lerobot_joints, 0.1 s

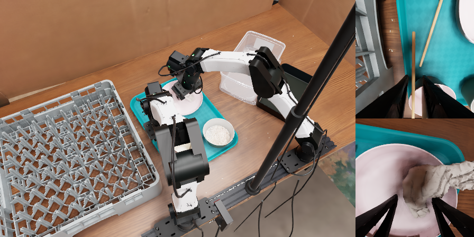R joints 31 140 116 -56 5 19, 456 3 25, 21 3 -98, 21 -98 1, 63. L joints -11 93 60 -49 -2 -12, 297 192 73, 12 -1 -99, 0 -100 1, 29. Camera -155 363 941, 47 -25 -84, -47 -88 0
{"right_j1.pos": 31.0, "right_j2.pos": 139.7, "right_j3.pos": 116.0, "right_j4.pos": -56.0, "right_j5.pos": 4.8, "right_j6.pos": 19.0, "right_grip.pos": 66, "left_j1.pos": -10.9, "left_j2.pos": 93.0, "left_j3.pos": 59.6, "left_j4.pos": -49.4, "left_j5.pos": -1.9, "left_j6.pos": -12.4, "left_grip.pos": 31}

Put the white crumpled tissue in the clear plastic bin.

{"right_j1.pos": 30.6, "right_j2.pos": 139.7, "right_j3.pos": 116.1, "right_j4.pos": -55.2, "right_j5.pos": 4.8, "right_j6.pos": 19.0, "right_grip.pos": 68, "left_j1.pos": -10.7, "left_j2.pos": 94.8, "left_j3.pos": 59.8, "left_j4.pos": -49.4, "left_j5.pos": -2.1, "left_j6.pos": -12.1, "left_grip.pos": 32}
